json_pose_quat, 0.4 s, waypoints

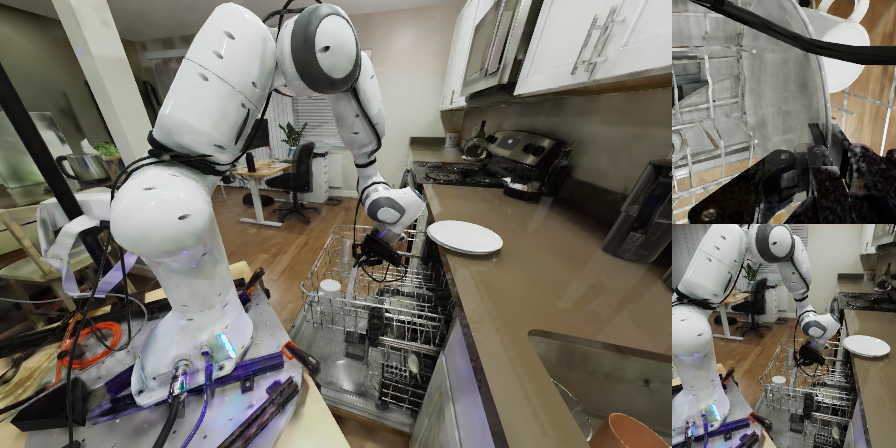R 470 64 -144, -32 39 -86, -55 67 50, 6. Camera 28 -415 357, 52 72 -45, 81 -59 0
{"arm": {"position": [0.470, 0.064, -0.144], "rotation": [0.087, 0.325, -0.909, -0.246], "gripper": 0.006}}

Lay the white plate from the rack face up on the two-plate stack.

{"arm": {"position": [0.477, 0.054, 0.033], "rotation": [0.035, 0.338, -0.935, -0.105], "gripper": 0.000}}
